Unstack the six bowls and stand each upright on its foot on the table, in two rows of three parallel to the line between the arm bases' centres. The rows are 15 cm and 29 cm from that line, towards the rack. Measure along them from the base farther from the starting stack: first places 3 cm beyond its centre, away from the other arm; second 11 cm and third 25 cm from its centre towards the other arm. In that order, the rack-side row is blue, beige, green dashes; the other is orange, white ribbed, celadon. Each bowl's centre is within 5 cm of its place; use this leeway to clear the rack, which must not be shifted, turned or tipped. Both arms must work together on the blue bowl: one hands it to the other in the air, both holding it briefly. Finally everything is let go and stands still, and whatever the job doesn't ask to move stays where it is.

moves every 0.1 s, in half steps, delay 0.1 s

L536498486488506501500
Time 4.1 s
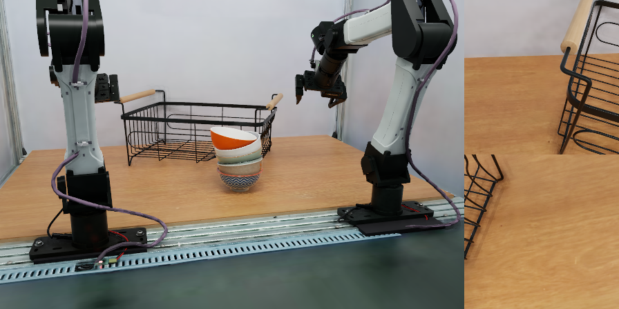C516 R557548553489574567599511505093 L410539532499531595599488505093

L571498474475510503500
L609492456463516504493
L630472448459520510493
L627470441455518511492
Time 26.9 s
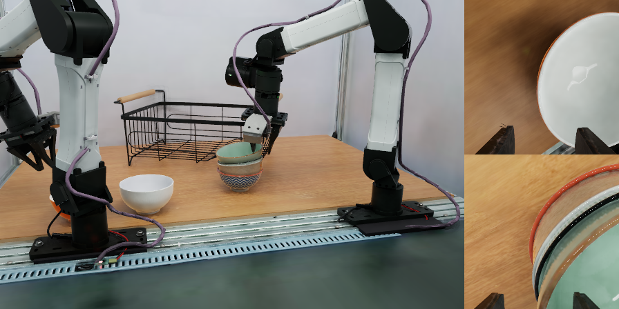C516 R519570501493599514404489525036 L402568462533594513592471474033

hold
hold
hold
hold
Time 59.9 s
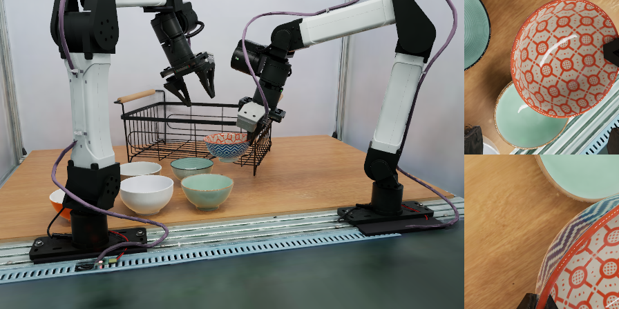C516 R511563490469595509409467526003 L481537496541591504584463461065

hold
hold
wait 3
L497538510500500498500
L494574519502500496500
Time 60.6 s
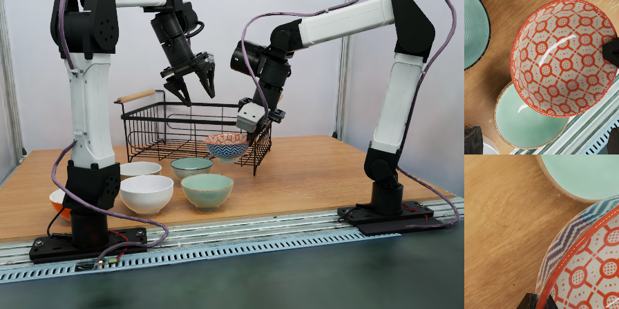C516 R511563490469595509409468526003 L481537496541591504584463461065

L497606524503500494500
L501610532507500491500
L520584534513500487500
L537566532515500488500
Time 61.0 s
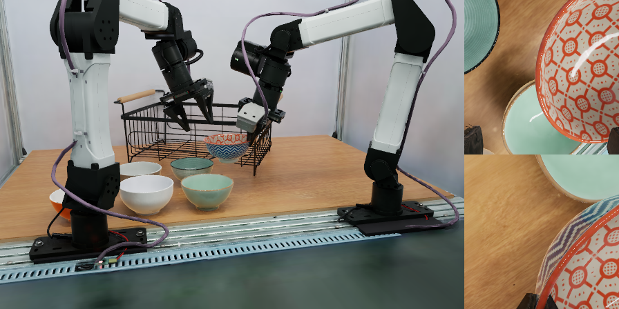C516 R511563490469595509409468526003 L480556496541591499585462463065

L539548528515500490472
L536540522511498493472
L525530515507498495481
L513522509
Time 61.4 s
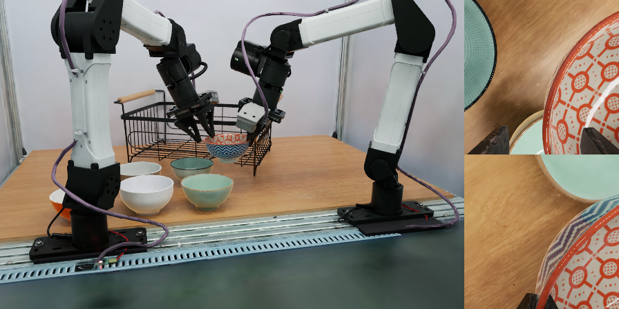C516 R511563490469595509409468526003 L484561499544590504583461459038

L505514507
L502512502
L502512500
L500514498
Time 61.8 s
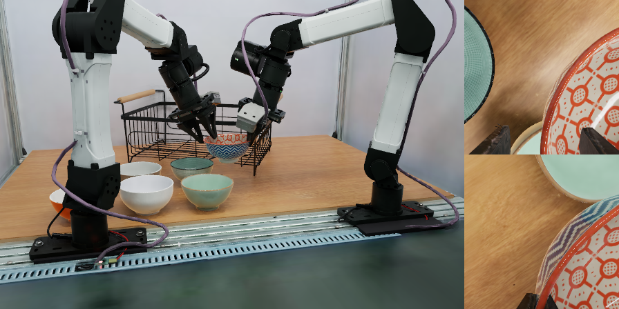C516 R511563490469595509409468526003 L485562500545589505583461459037

L500512498
L500508498
hold
hold
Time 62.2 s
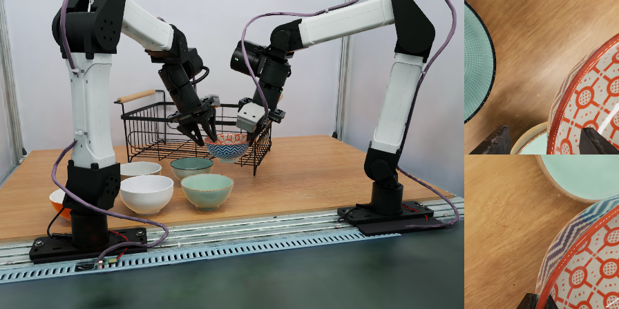C516 R511563490469595509409468526003 L485563500545589505583461460037

hold
hold
hold
L500498498500500500464
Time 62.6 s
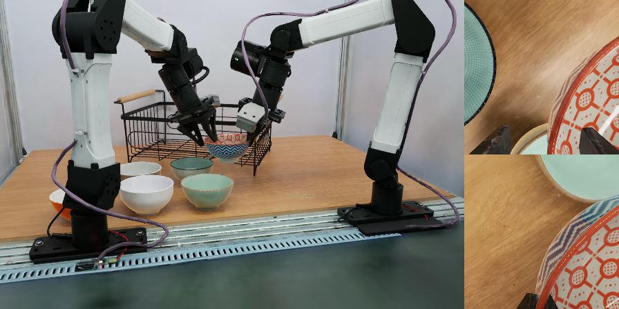C516 R511563490469595509409468526003 L485563500545589505583461461037

L500498498500500500464
L500498498500500500480
L496500500
hold
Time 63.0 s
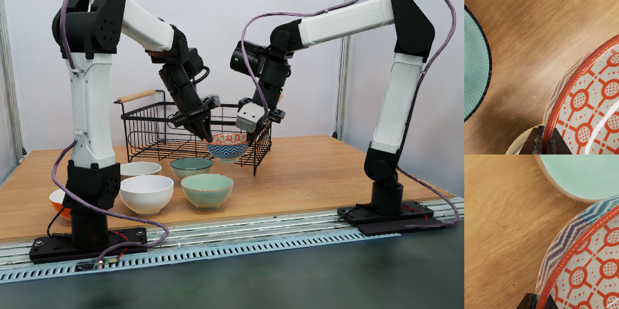C516 R511563490469595509409468526004 L485563500546589505583460462003

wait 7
R502498500502500500524
R502498500502500500524
R510476497502500500523
R519454496 L506496501
R531434495500500500507 L508494501497496494498
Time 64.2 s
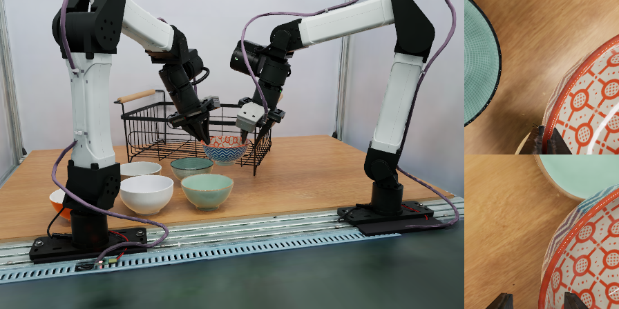C516 R511561490468594509409467526029 L484564500542590505583463459003

R545426495500500500505 L508494501497496494498
R578448500498500496513 L471482489500496496498
R608472508499498494510 L434472475504496498498
R627494512497496492516 L396458459508498499498
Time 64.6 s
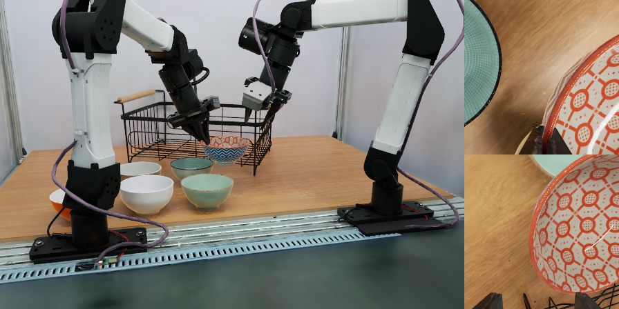C516 R517549492465593512411463528044 L482564499542591505584463460003

R632508508495492489510 L368446452512500501498
R617522499493488487512 L363444449512504501498
R597526492491486487507 L365456443510508503498
R562530483489484489500 L366468439506512503498
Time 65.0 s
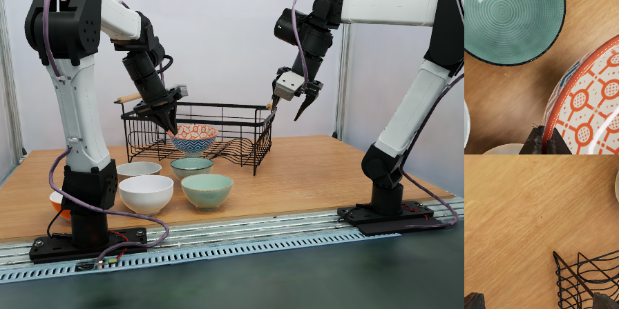C516 R535546498465592516413462531059 L459555494540590516587468462003

R535528478489484491500 L368474439504514502498
R515528475489484491500 L369474444502516502498
R509528477489488493500 L373472450504518500498
R508526481491492493500 L373472468504520498498
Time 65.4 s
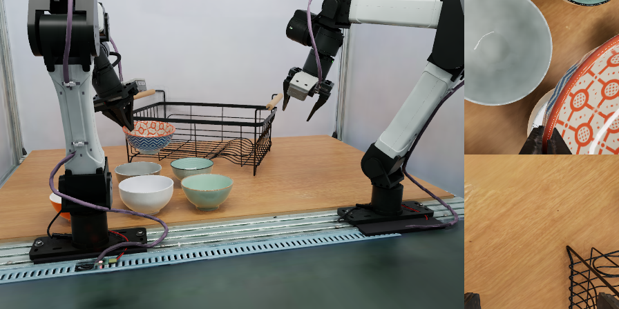C516 R539546497466593514411463527060 L435552487535592518589473464003

R508526483491494493500 L371478480502520496498
R508522485493496493500 L377504505497522494498
R503514490494496497500 L383520524493520491498
R501506494 L404542548487518491498
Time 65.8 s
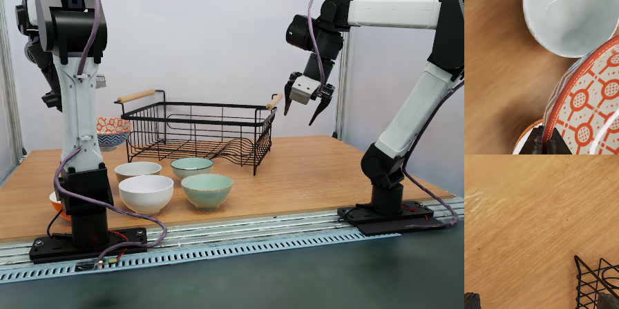C516 R540549495468594510410466526060 L412552488536592517588473461003

R498502498 L417558561483514490498
R500500500 L433572557483510492498
L440578550483506494498
L454582531486504498498
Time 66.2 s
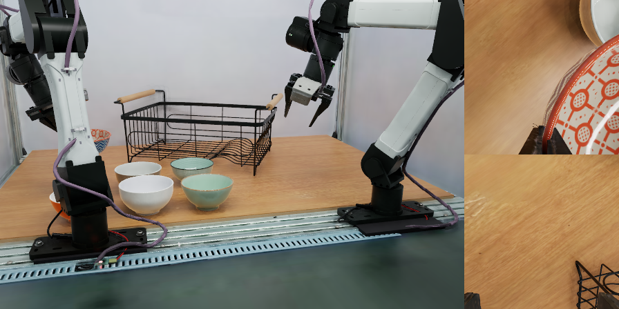C516 R540549495467594509409466525060 L401563498542591507584465459003

L463582522492502501498
L477584510
L488588501
L493582493
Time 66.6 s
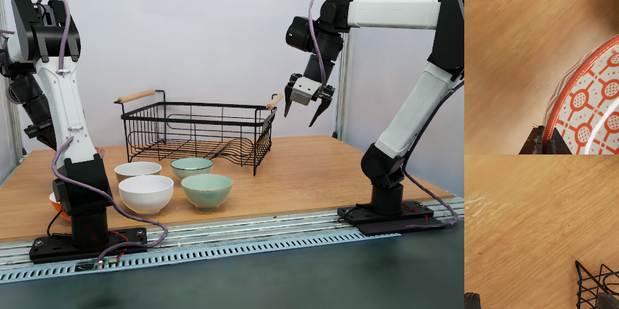C516 R540549495467594509409466525060 L397574501541591506584465459003

L493572493
L492548495
L495528493
L497516492
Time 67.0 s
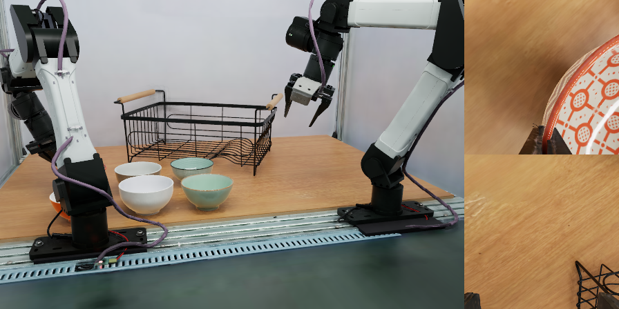C516 R540549495467594509409466525060 L396582502540591506584466459003

L499512488492500497498
L502512484492500495498
L502512484492500495498
L502510484492500495498
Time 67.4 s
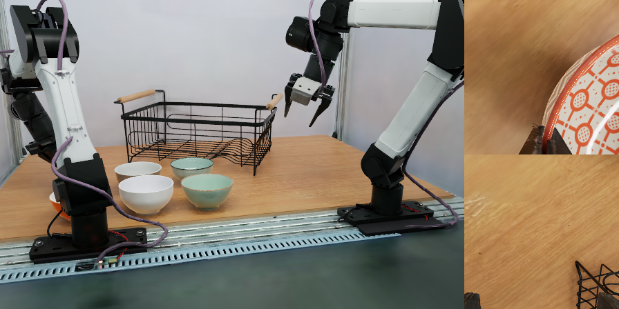C516 R540549495467594509409466525060 L396583502540591506584466459003

L503508486492500495498
L503504488494500497498
L505500490
L505498492
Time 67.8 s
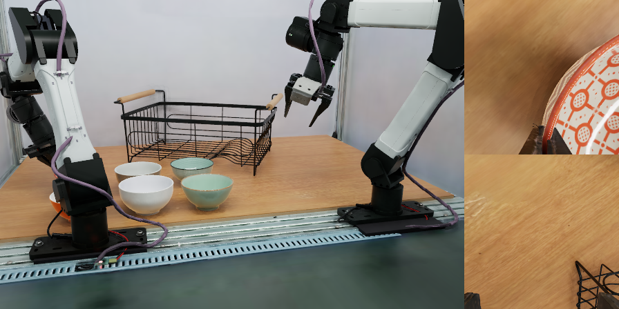C516 R540549495467594509409466525060 L396584501541591504584464459003

L505496494
L502496498
hold
hold
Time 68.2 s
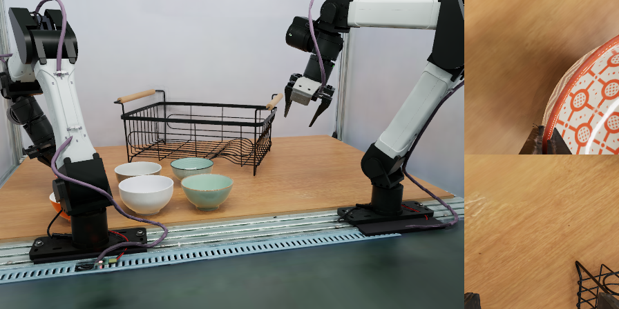C516 R540549495467594509409466525060 L396584500542591503584463460003

hold
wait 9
L500496502500500500525
L498496502500500500525
L488472501502500500524
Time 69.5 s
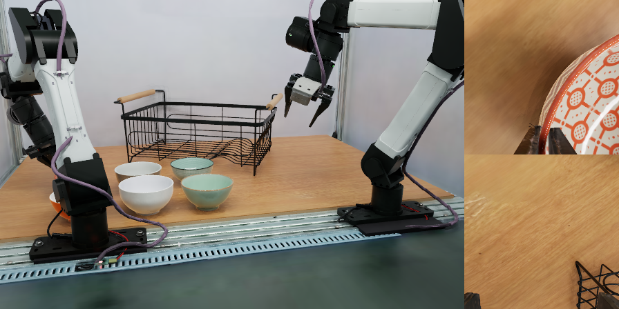C516 R540549495467594509409466525060 L397584500542591502583462460026

L474448501502500502505
L466424502509500507511
L466414496515500510508
L479414492528502517519
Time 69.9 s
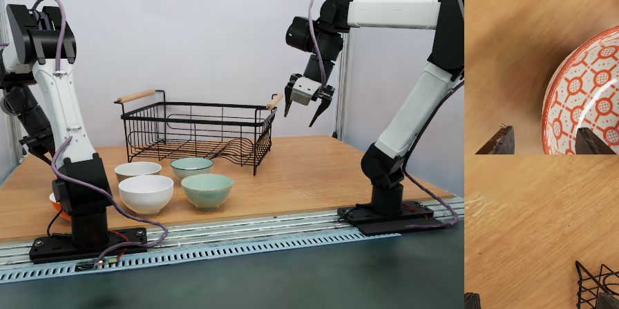C516 R540549495467594509409466525060 L392576501540591506585465460038

L486412497543504527515
L492424503547504529518
L495442511547504527509
L490474521534504518505
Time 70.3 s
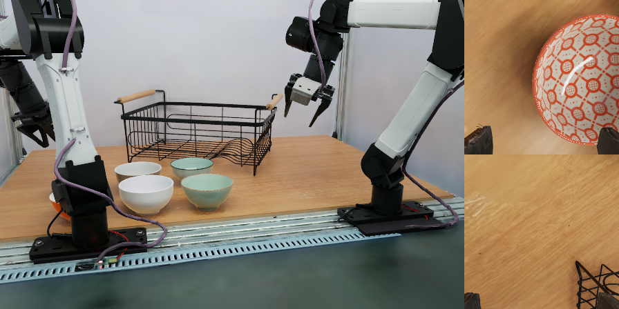C516 R540549495467594509409466525060 L392561497528593523588484455060

L487498525521504508500
L487510525514502503500
L490512521510502501500
L490512517508502501500
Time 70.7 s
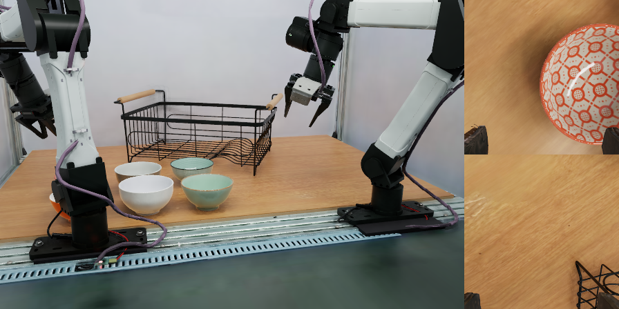C516 R540549495467594509409466525060 L391559498525593528588490454060

L492512515508502501500
L493512513506502501500
L495510510
L497508508
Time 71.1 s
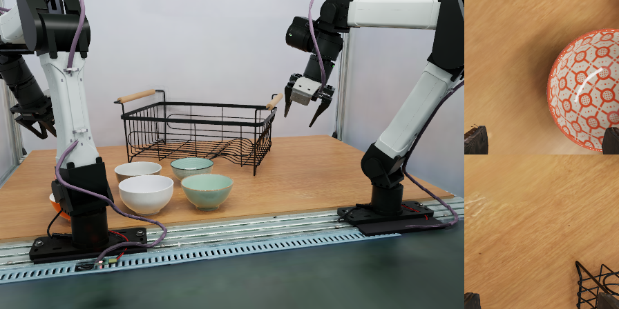C516 R540549495467594509409466525060 L391560500524592531588492453060

L498506504
L500506500
L502504498
hold
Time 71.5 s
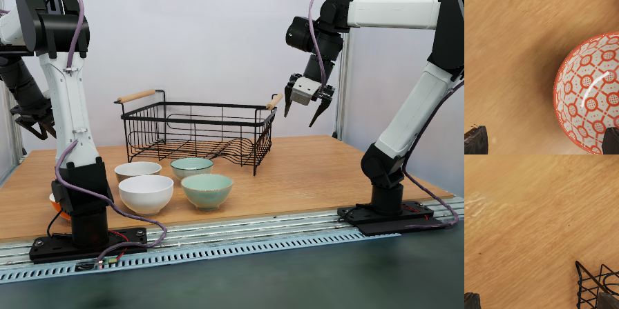C516 R540549495467594509409466525060 L390561500525592531588492453060

hold
hold
hold
hold
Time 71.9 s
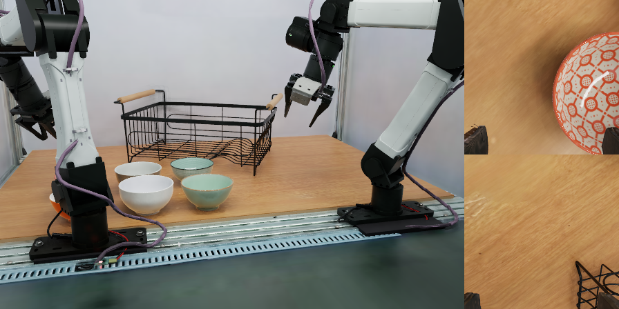C516 R540549495467594509409466525060 L390561500525592531588492453060

hold
hold
hold
hold
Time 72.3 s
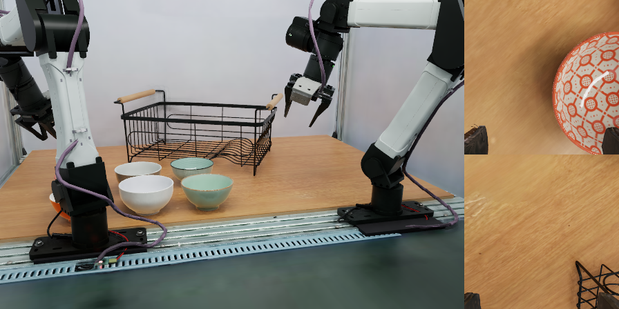C516 R540549495467594509409466525060 L390561500525592531588492453060

hold
hold
hold
hold
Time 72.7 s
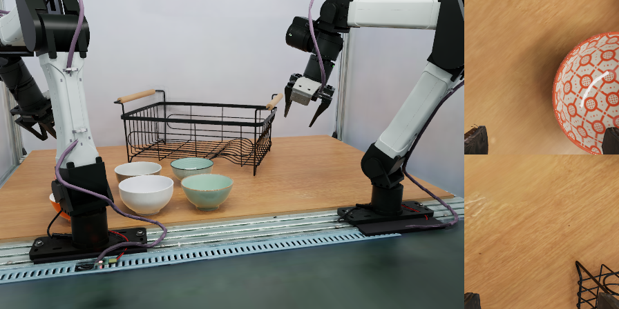C516 R540549495467594509409466525060 L390561500525592531588492453060

done
